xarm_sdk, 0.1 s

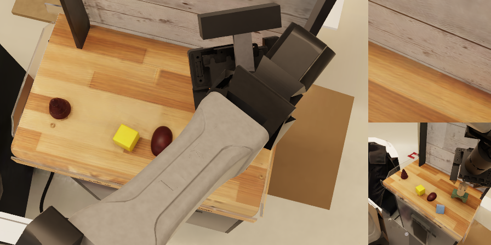R 318 -94 85, 54 26 -80, 42 -91 -1, 67. Camera 76 -87 768, 27 7 -96, 25 -97 0
arm.set_servo_cartesian([317.5, -94.2, 85.4, -179.1, -36.8, 24.3])
arm.set_gripper_position(774)

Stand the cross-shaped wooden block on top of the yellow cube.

arm.set_servo_cartesian([316.6, -94.5, 80.5, -179.4, -36.3, 24.4])
arm.set_gripper_position(766)
